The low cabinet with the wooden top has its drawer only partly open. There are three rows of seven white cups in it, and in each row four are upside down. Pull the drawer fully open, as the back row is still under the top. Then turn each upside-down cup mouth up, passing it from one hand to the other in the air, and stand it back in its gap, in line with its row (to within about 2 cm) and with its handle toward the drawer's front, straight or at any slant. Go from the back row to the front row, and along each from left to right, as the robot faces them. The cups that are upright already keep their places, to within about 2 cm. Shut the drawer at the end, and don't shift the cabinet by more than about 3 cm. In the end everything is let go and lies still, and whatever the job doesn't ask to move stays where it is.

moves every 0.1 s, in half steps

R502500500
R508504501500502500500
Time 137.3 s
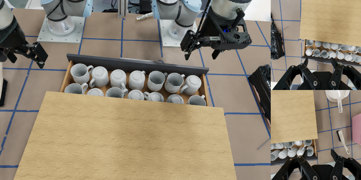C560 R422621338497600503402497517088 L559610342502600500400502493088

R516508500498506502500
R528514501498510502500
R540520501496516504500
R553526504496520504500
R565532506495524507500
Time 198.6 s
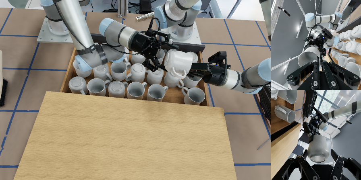C560 R544620350582492443519410540087 L548630352402486514491594533008

R463508525501502506500 L517514492489498495492
R461508527499502510500 L513518490479498490492
R458512523495504525500 L511522491464498484492
R458514521490504537500 L509522489453498479492
R458520517486504550500 L507522489445498476492
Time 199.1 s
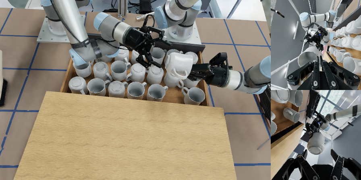C560 R538621353581498442527413541087 L550633351401493514496598520008

R457522515484502556500 L505524489443498474492
R457526511483500562500 L505524489440500473492
R457530507483500564500 L503524490438502471492
R456532503484496566500 L503524490438506471492
R456534501484496566500 L503524490438508471492
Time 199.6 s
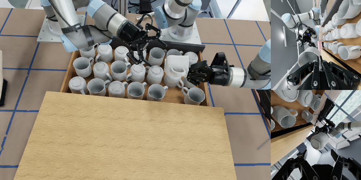C560 R532624355578518441553430548087 L550637349402512513511599489008

R456534499484492566500 L503524490438512471492
R458536499484490566500 L503524490438512471492
R458536499486488566500 L503524490440516471492
R458534499486486566500 L503524490440516471492
R460534499488484566500 L501524490440520471492
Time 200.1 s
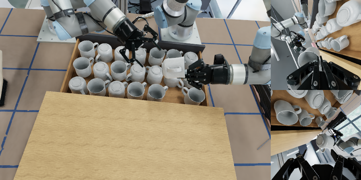C560 R526628354572537442569453556087 L550640348405529513522589461008

R462532498488482566500 L501524490442522471492
R464530498490480566500 L501524490442524471492
R468526498490478566500 L503524490444526470492
R470524500492474565500 L503524490444528470492
R472522501493472563500 L503524490446530470492
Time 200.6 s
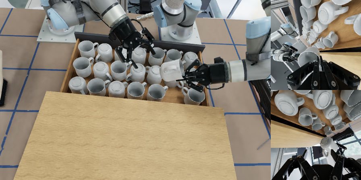C560 R520632354561558446574485566087 L550644346414549512528567431008

R474520501495470563500 L503524490446532470492
R476520501497470563500 L503524490448534470492
R478518501497468561500 L503522490450534470492
R478516501499466561500 L503522492450536470492
R480516500501464560500 L503520492452538469492
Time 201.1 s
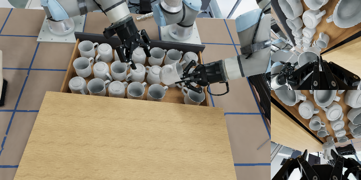C560 R517635354548573452565506576087 L550647345424564511524544413008

R480514502503462558500 L505520491454540469492
R482514502505460558500 L505518491456542469492
R484514502505460556500 L505518491456544469492
R484516502507458556500 L503516494458546469492
R486514502508458555500 L503516494460546468492
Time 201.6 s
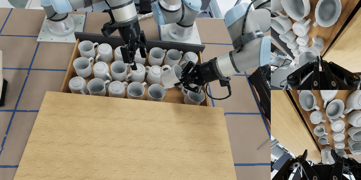C560 R514636354533586461544522587087 L551650344437577509509518402008

R486514502512456553500 L503514494462548468492
R488512501514456553500 L505514493464548468492
R488512501516456552500 L505512493466550466492
R488512501518454550500 L505512495468552466492
R488512503520454548500 L505510495470552465492
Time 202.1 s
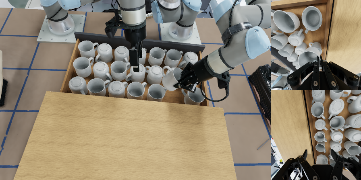C560 R512637354514596474514524596087 L551652343455589506483498402008

R490512503522452548500 L505510495472554465492
R490512503523452546500 L504510496476554467492
R490510503523452544500 L504510496478554466492
R492510501520464534500 L504506496483542474492
R492508501520466532500 L503506494485542474492
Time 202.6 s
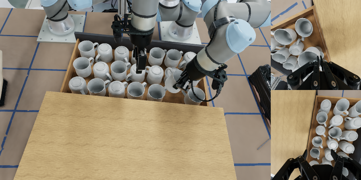C560 R511638354496599485487514598087 L552654343472596505456492410008

R492510501522466530500 L505504493485542474492
R494508501517472524500 L505504493487536477492
R494508501516476520500 L505504495489538475492
R494510501514480516500 L505506495489542475492
R494508501510486513500 L504504496491536479492
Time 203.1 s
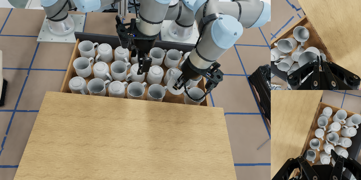C560 R510638355486599493472503596087 L552654342485599502438493422008

R494510501507490509500 L504506496493536477492
R494510501505494505500 L503506494495538476492
R496510500 L503506494496532480492
R496510500 L503506494496526482492
R496510500 L503506494498520486492
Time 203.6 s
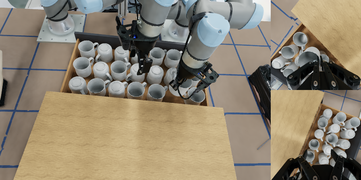C560 R509639355484599494469501595087 L552655342496600501426497433008

R496510500 L504506496499514490492
R496510500 L504504496499510494492
R498508500 L502502498500506496492
R498506498 L502502498
R500504498
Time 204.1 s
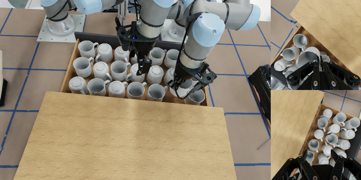C560 R508640355484599495469500595087 L552655341500600500422500438008

R500504500
hold
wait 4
R494508499500502498500 L502512500504496496492
R488518497500504496500 L504522500507492489492
R481528496497512488500 L504534502507492489492
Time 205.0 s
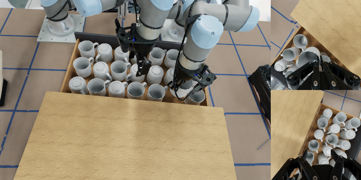C560 R508642355484599495469500595087 L553657341502600501422502437008

R477532497496518482500 L502542502507494491492
R475534497495522476500 L502546502503496494492
R475536497495526474500 L500546500
R475536495495528472500 L500548502
R477534495497530470500 L500546502
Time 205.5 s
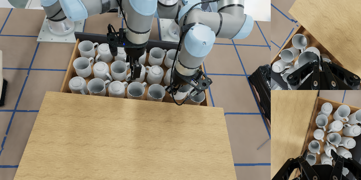C560 R504647354494600494481505598087 L553663341505600503424506436008

R477532495497530470500 L500544504
R479530496499530470500 L500540504
R481526496499530470500 L500538504
R484524498500530470500 L500534504
R484522498500530468500 L500532502
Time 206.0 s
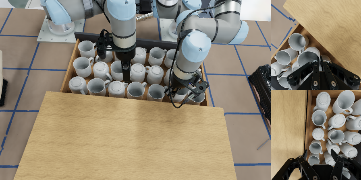C560 R501652354509599493497507600087 L553669341505600503424506435008

R486520498502530468500 L500530502
R486518498502530468500 L500528502
R488516497504530469500 L500526502
R490514497504530469500 L500524504
R490514497505528471500 L500522504
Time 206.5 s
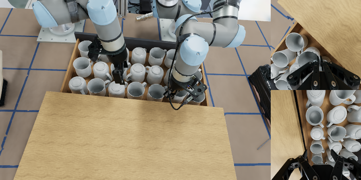C560 R499656353524597493514504599087 L553673341505600503424506435008

R490512497505526473500 L500522504
R492512497504518479500 L500520502
R492510497502514486500 L500518502
R492508497501508492500 L500518502
R492508497502504496500 L500516502
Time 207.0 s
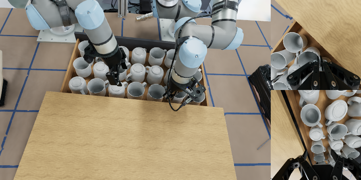C560 R498658353532594492523500597087 L553675341505600503424506435008

R492506497 L500516504
R494506499 L500514504
R494506499 L500514504
R494508499 L500512504
R494508499 L500512502
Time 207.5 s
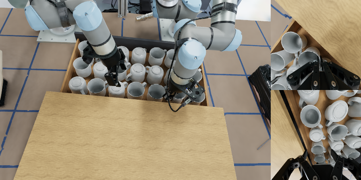C560 R497659353533594492524500597087 L553677341505600503424506435008

R494508499 L500512502
R494508499 L500512502
R494508499 L500512502
R496506498 L500510504
R496506498 L500508504
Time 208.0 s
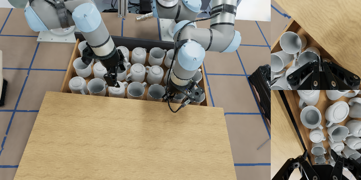C560 R496660353533594493524500597087 L553678341505600503424506435008

R496506498 L500508504
R498504498 L500508504
R496504498 L500508502
R496506498 L500508502
R496504498 L500508502
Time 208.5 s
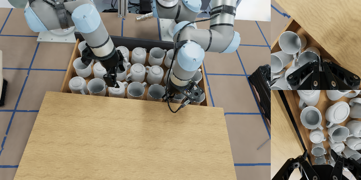C560 R496661353533594493524500597087 L553679341505600503424506436008

R496506498 L500508502
R496506498 L500508502
R498504498 L500506502
R496504498 L500506502
R496506498 L500506502
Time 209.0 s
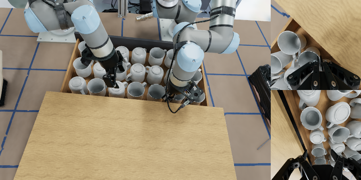C560 R495662353533594493524500597087 L553680341505600503424506436008

R496504498 L500504502
R498504498
hold
hold
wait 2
R494510499498500498493 L500500502502500500514
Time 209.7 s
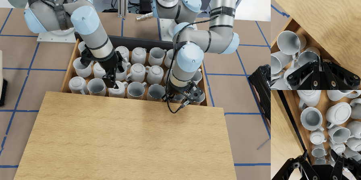C560 R495662352533594492524500597087 L553681341505600503424506435008

R490522499498500498493 L500500502502500500510
R486532498500500498493 L500500502502500500510
R482538498 L500494500500500502510
R482540498 L500486498
R482542498 L500476496
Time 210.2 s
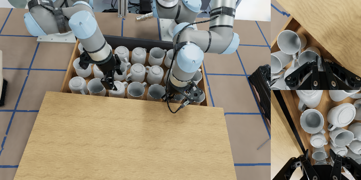C560 R493667352533594492524500597080 L553681342505600504424507435018

R484542500 L500468496
R488542499 L500458496
R492544499 L498454496
R494536501 L498458496
R496534500 L496460498
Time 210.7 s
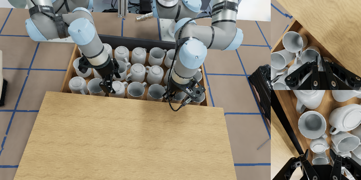C560 R491673352534594492524500597080 L553675342505600504424506435018

R498530500 L492460499
R500530500 L486458500502496504509
R500530500 L480456498507490505509
R500526500 L482462498507490507509
R500526500 L478462499513484511509
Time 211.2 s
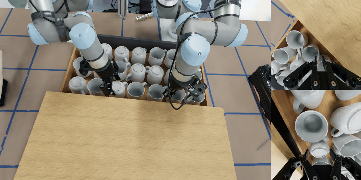C560 R491677352534594492524500597080 L552670342503600506425506434025

R500524500 L474462499518480514500
R500520500 L476466499516480514500
R500520500 L474468501520478516500
R500518500 L470468501522476516500
R500518500 L466466502524474517500
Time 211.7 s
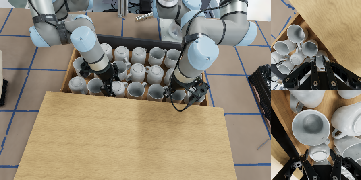C560 R491681352534594492524500597080 L547665342494599516433508427027

R500514500 L472472499520478514500
R500510500 L470472500522478514500
R500506500 L470472500522478514500
L472474499520480512500
R500500500500500502460 L470472500524478513500
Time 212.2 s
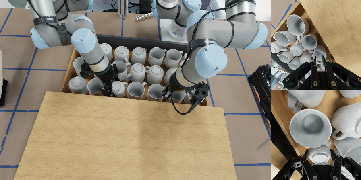C560 R491682352534594492524500597080 L543661342485595526441512420027

R500496500500500502460 L468470500526476513500
R500496500500500500460 L472474499523480511500
R500492500 L472474499523480511500
R500488500498500500460 L472474499521480512500
R502476500498500500460 L472472499523480511500
